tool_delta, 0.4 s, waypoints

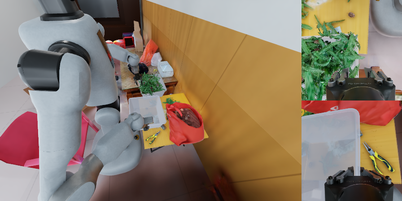R -15 763 412, 25 89 37, 15 35 -93, 11. L -124 716 888, 12 99 2, -97 12 -23, 40. Camera 880, 0 74 68, 100 0 0

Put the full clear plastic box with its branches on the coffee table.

R500499500500500501489 L494506537500500500500
